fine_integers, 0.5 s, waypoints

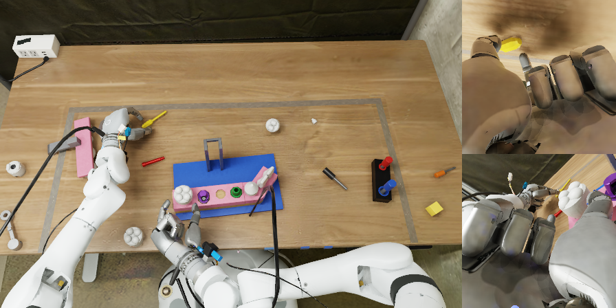R 399 113 109, 98 -18 -2, -18 -98 0, 58, tips -70 -130 229, -67 -200 230, -31 -146 129, -10 -149 126, 9 -156 117. L 696 238 19, 30 -39 -87, 80 60 0, 33, tips -52 143 218, -51 186 220, -20 149 122, 1 151 118, 20 157 110. Camera 107 0 1036, 42 -2 -91, -6 -100 0
39898,11296,10931,21448,-1901,21088,5760,-7045,-13027,22900,-6689,-20033,23016,-3060,-14630,12911,-991,-14883,12573,933,-15564,11738,69648,23810,1904,11852,23807,-3118,3329,-5197,14310,21846,-5108,18644,21985,-1994,14946,12159,88,15132,11800,2014,15725,10983

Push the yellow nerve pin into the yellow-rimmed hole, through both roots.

39891,11358,10894,21398,-1933,21087,6059,-7045,-13032,22899,-6651,-19942,23015,-3061,-14630,12911,-997,-14894,12560,933,-15565,11738,69894,23298,793,11877,23814,-3138,0,-4619,15405,21450,-4737,17682,21732,-1994,14946,12158,87,15133,11800,2014,15725,10983
